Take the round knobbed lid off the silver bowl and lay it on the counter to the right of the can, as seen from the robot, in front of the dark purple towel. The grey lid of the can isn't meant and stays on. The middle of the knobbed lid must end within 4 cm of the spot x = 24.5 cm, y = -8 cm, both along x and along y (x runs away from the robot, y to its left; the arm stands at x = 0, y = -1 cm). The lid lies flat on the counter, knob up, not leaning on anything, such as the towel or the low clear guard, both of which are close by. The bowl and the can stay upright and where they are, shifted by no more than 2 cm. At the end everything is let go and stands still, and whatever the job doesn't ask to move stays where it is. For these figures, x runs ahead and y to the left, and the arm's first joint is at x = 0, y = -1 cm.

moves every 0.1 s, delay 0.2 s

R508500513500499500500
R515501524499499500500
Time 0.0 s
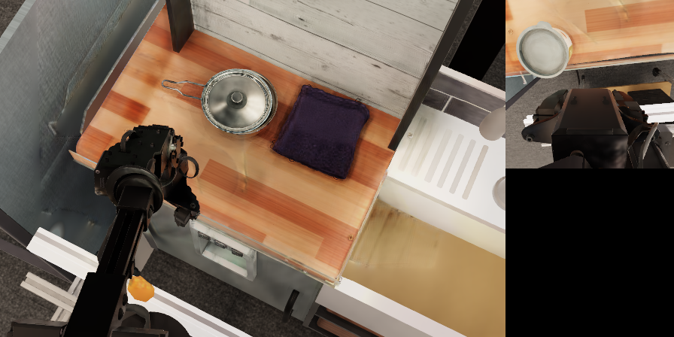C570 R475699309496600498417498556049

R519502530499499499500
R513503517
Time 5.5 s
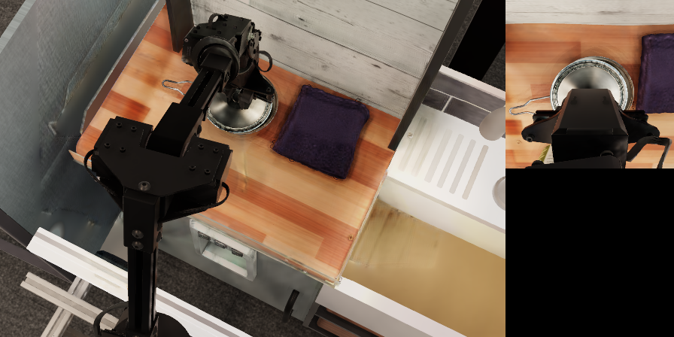C570 R497709349501600504411499545014

R499501500500500500486
R500479499
R499457500
R500467501
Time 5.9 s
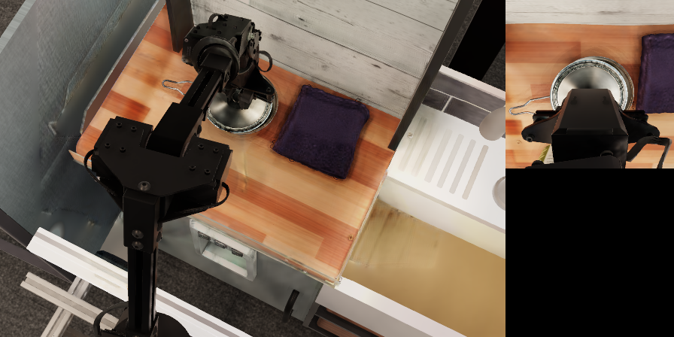C570 R497709349501600503411500545014

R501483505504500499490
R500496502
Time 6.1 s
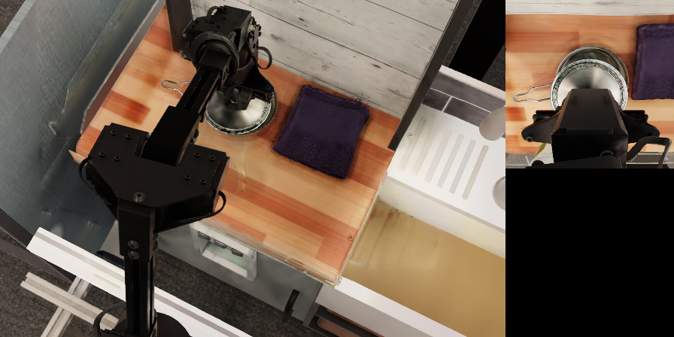C570 R497703347500600501411500546014

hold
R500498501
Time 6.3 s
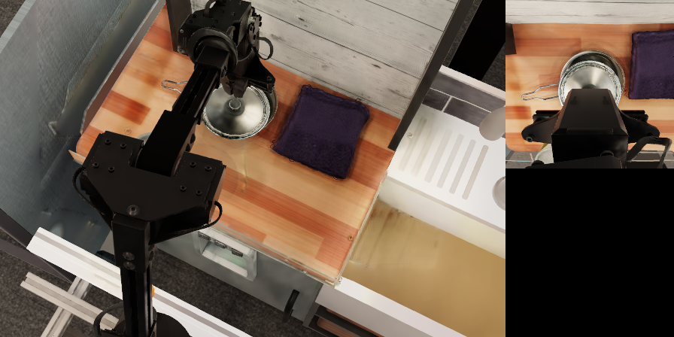C570 R497700348501600503411500546000

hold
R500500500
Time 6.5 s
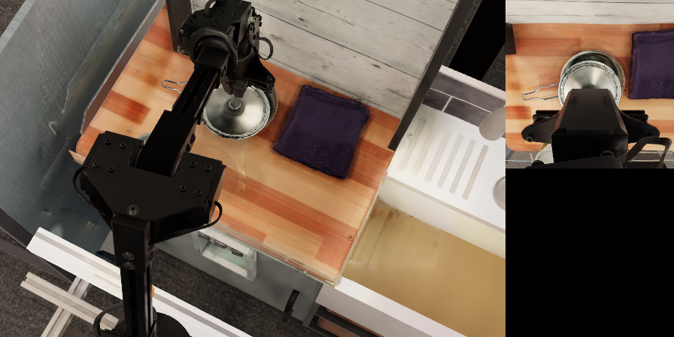C570 R497700348501600503411499546000

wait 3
R498503497498500502540
R496506494496500503540
R497507493495500503537
R498508495496500503518
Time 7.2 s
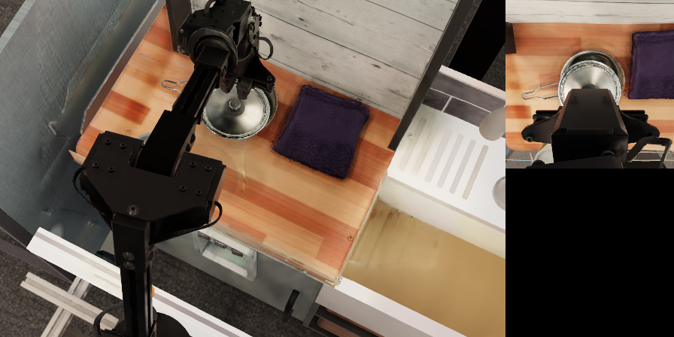C570 R497700348501600502411500545020

R498508498497500503506
R499509498497500503500
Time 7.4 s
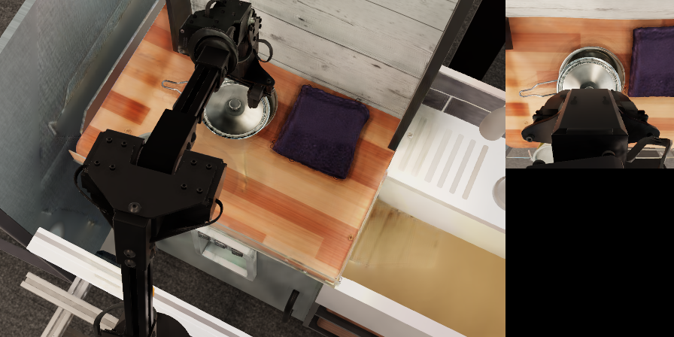C570 R497701347500600500410500544044

R499509498496501503500
R499507498497501503500
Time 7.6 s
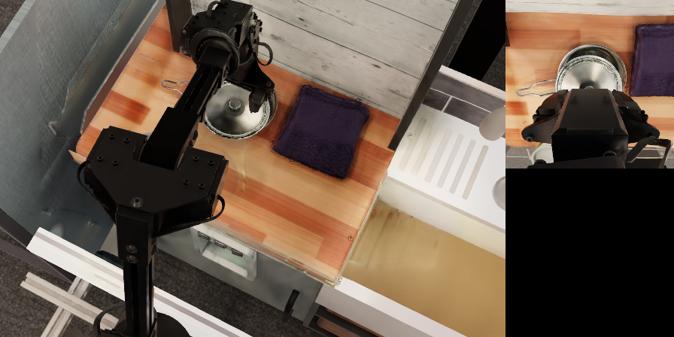C570 R496703346499600497410500544047

R500504500
hold
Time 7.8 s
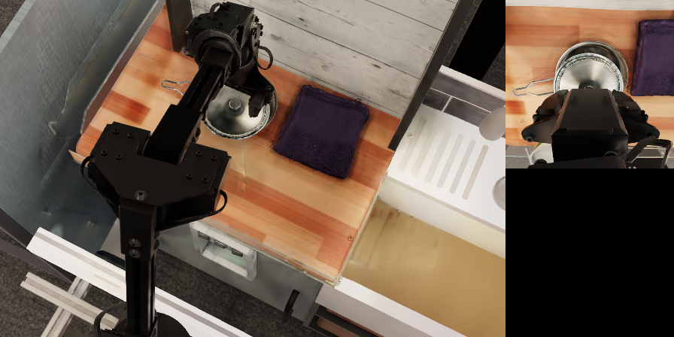C570 R496705345497600494410500544047

hold
hold
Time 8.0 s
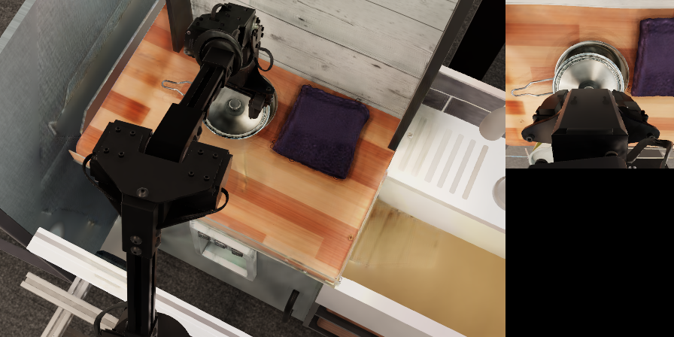C570 R496705345496600494410500544047

hold
hold
hold
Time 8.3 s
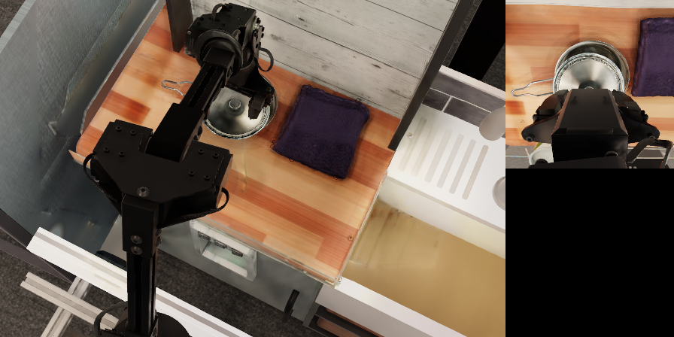C570 R496705345496600494410499544047

hold
hold
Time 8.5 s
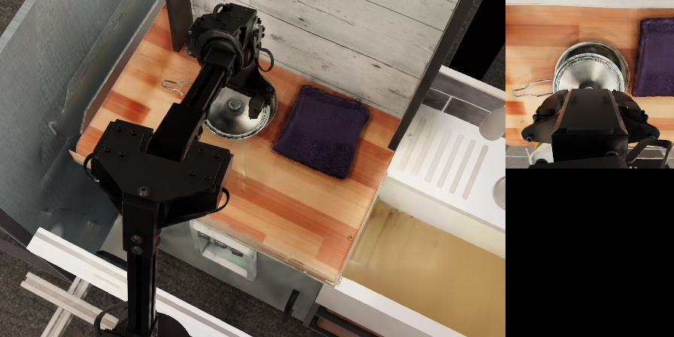C570 R496706345496600494410499544047

R499503500
R499506500
R499505500
R498506499
R498507499
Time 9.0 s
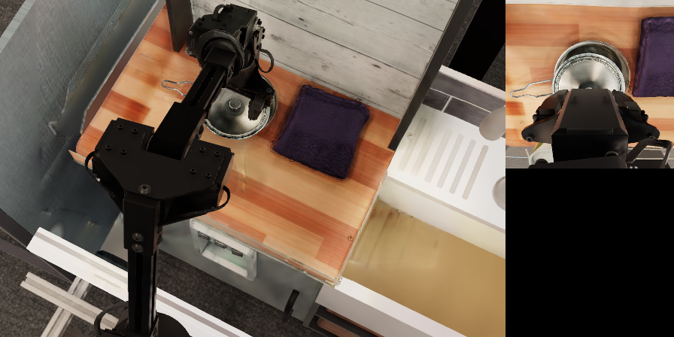C570 R496706345495600493410499544047

R498505500
R498506500
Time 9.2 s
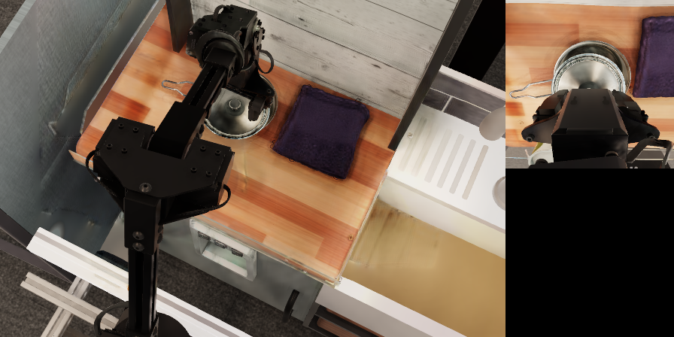C570 R496707345495600493410499544047

R499508500
R499506500
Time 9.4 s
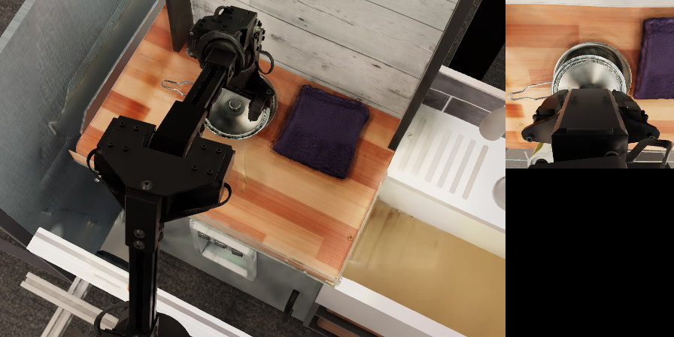C570 R496708346495600493410499544047

R498505499
R498506499
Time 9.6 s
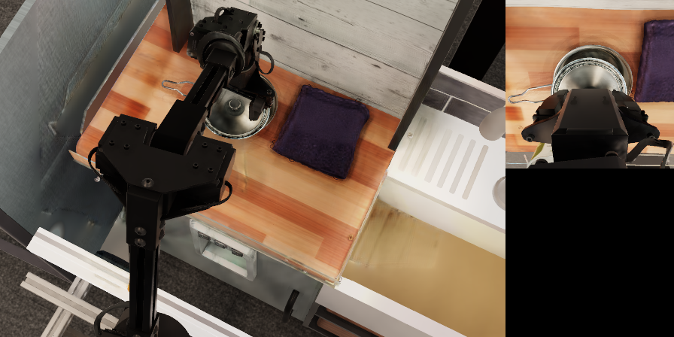C570 R496709346496600494410499544047

R498507498
R498507498
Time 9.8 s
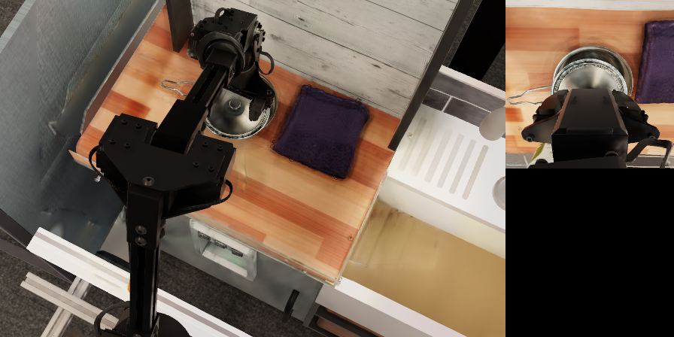C570 R496709346496600494410499544047

R498508498
R500500500
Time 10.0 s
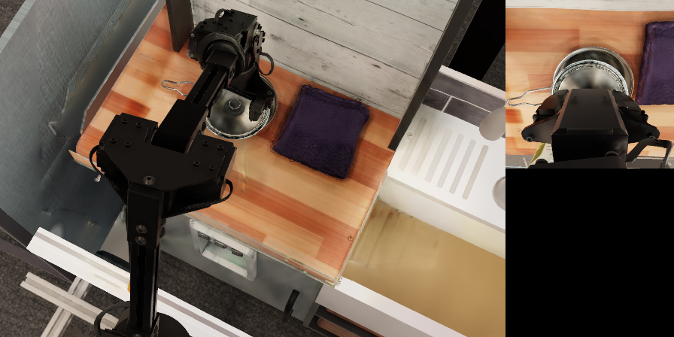C570 R496709347496600495410498544047

R500500500500500500500
R499502499
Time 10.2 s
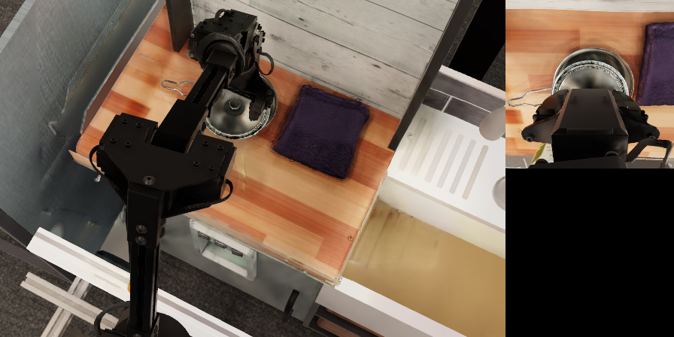C570 R496709347496600495410498544047

R499503499
R499502499499500500488
R499501499499500500488
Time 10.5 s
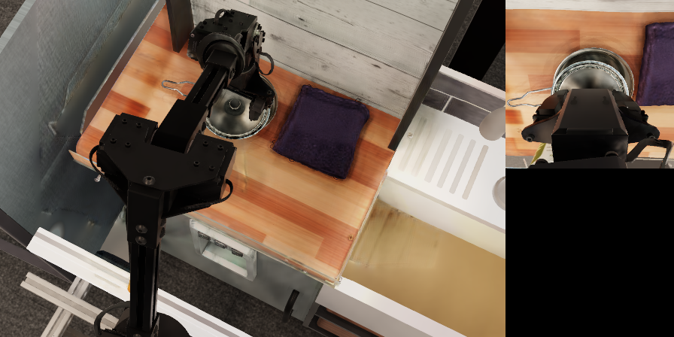C570 R496709347496600495410498544047

R499501499499500500460
R500500499500500500462
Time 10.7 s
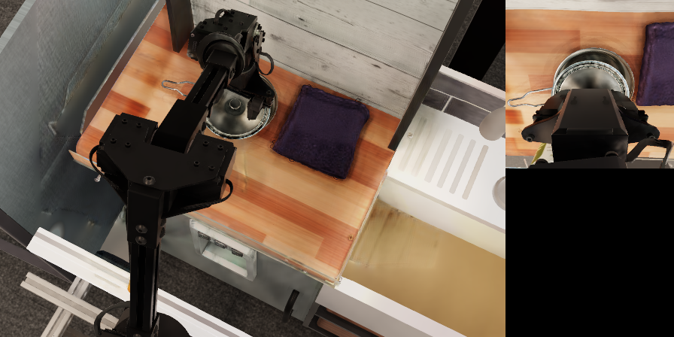C570 R496709347496600495410498545040

R499501499500500500478
R499501500500499500486
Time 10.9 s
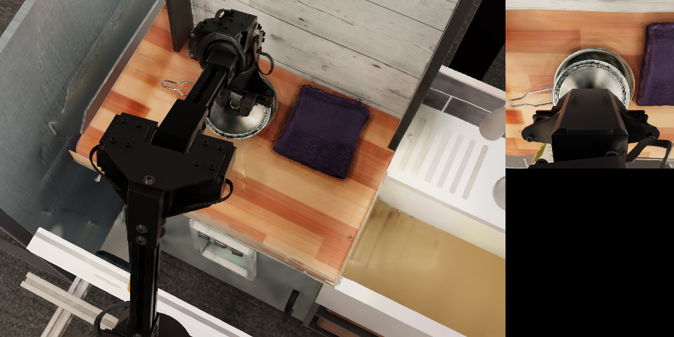C570 R496709347496600495411498545018

R499501499500499500486
R500500499500500500486
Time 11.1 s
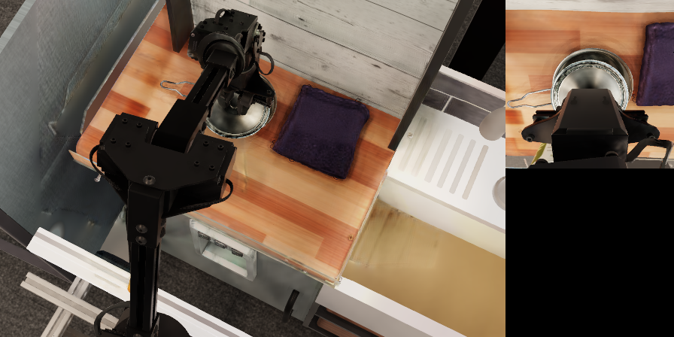C570 R496709347496600496411498545014

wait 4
R500492500
R500484500
R500473501
R501464503
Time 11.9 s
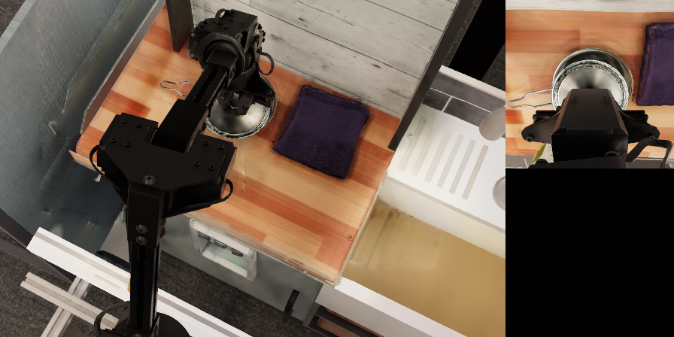C570 R496709346495600494410498545014

R501475503
R502488505503500498490
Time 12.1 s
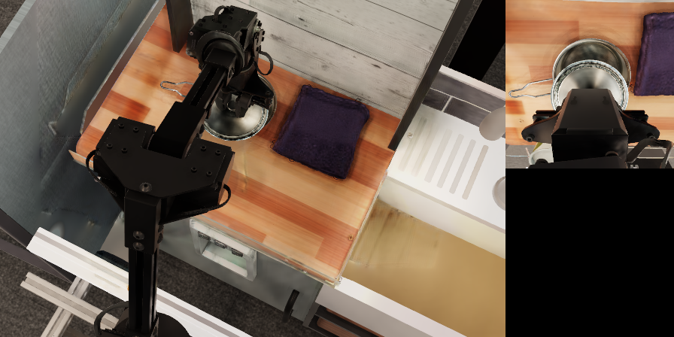C570 R495705344494599491410499545014

R502495503
R501496502
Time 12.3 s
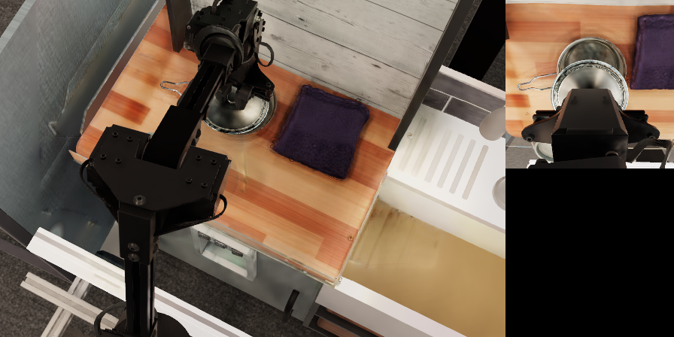C570 R496701345494600493411498545014

R501496502
R501495503
R501496503
R501498501
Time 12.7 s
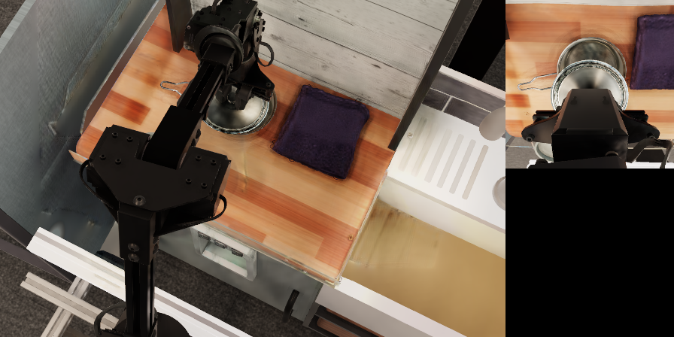C570 R496701345495600493411498545014

hold
hold
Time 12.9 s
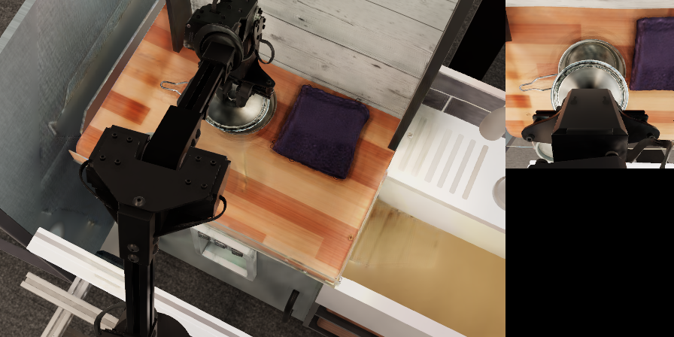C570 R496701345495600494411498545014

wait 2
R507499487502500499490
R515499474504500496490
R519499468505501495490
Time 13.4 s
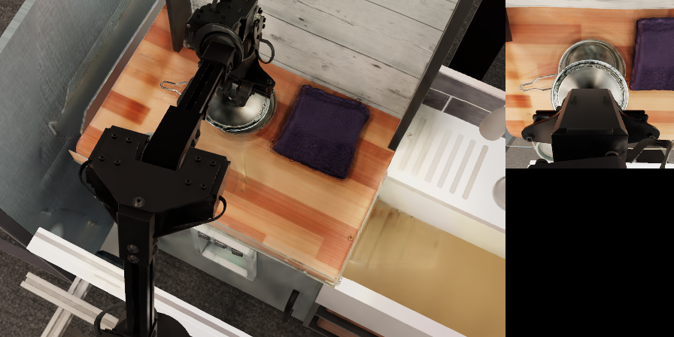C570 R496700345495600494410498544014

R514500478503502497490
R513501478
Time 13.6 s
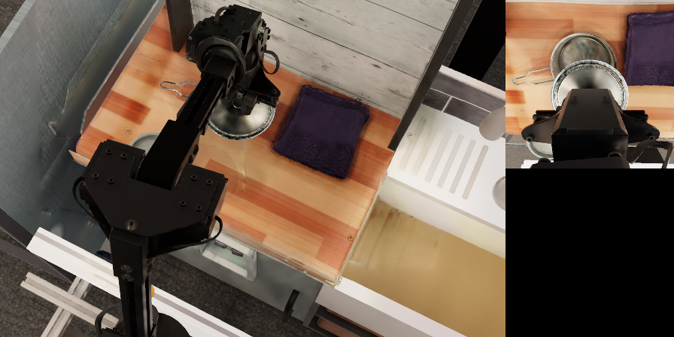C570 R499699340497600498410498544014

R516502472
R519503466
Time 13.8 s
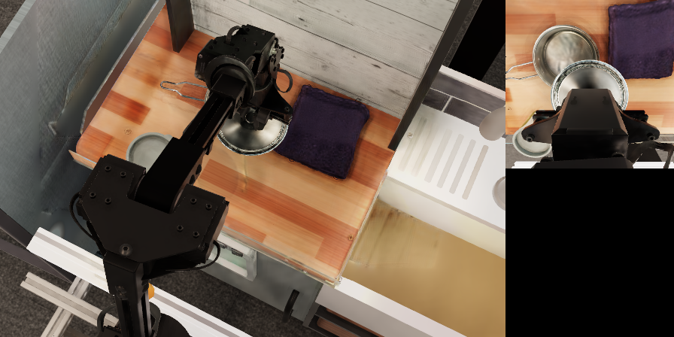C570 R502699336499600500411499546014

R514502478
R513504478
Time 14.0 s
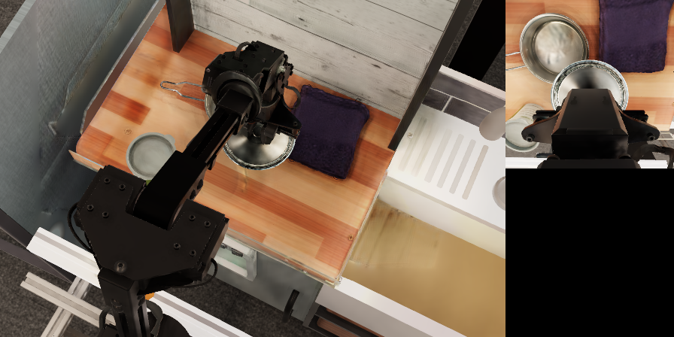C570 R505699331499600500411499545014

R516508472
R519509467
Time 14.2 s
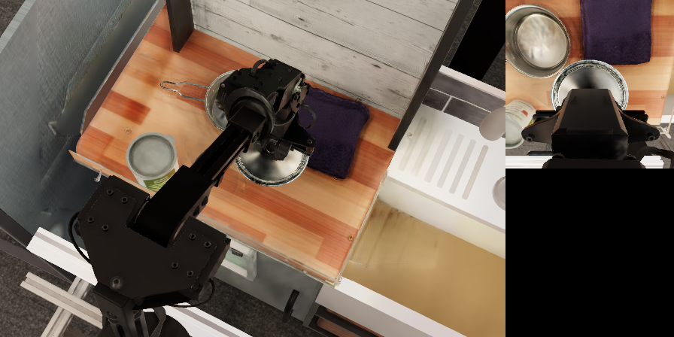C570 R508700326499600500411499546014

R513506477
R509513483
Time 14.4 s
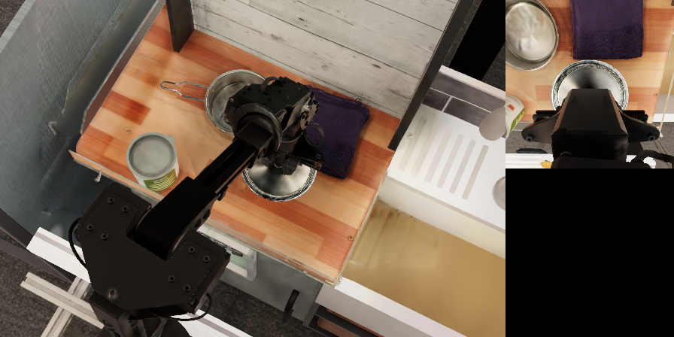C570 R511701321499600500411499545014

R509520485
R507522484
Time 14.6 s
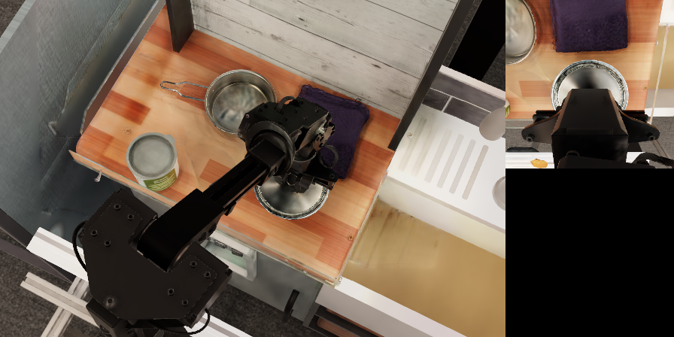C570 R514702317499600501411499546014

R506519485
R504516488
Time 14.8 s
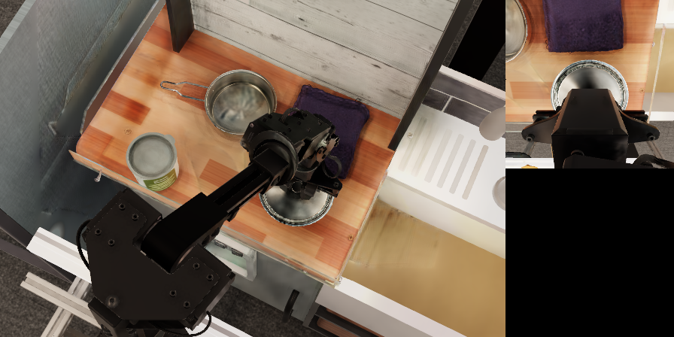C570 R516705315501600502411500546014

R502515492
R500513496
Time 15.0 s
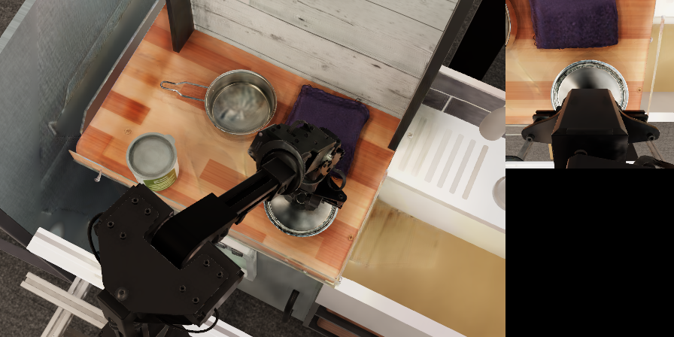C570 R517708313501600502411500546014

R499512497
R499511497
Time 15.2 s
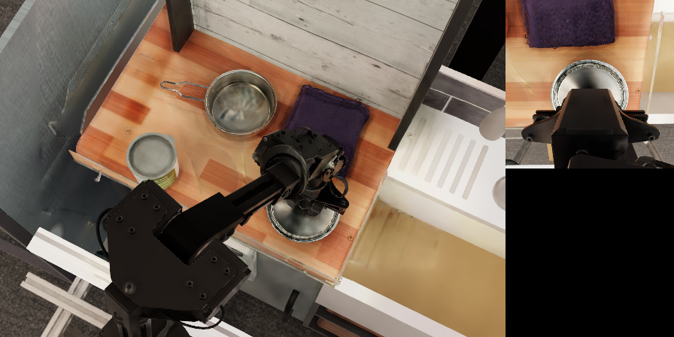C570 R518710312501600502411500546014

R500510497
R500510497
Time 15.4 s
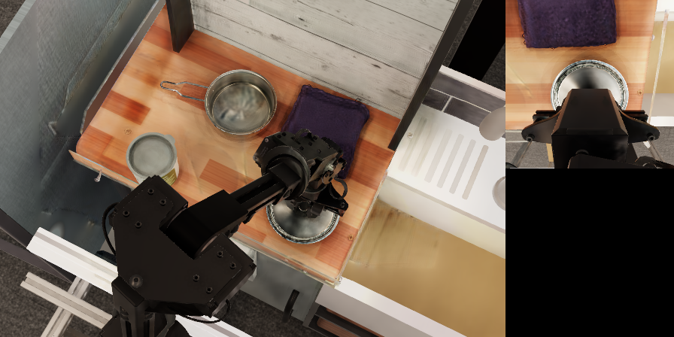C570 R518712312501600502411500546014

R500510497
R499507497
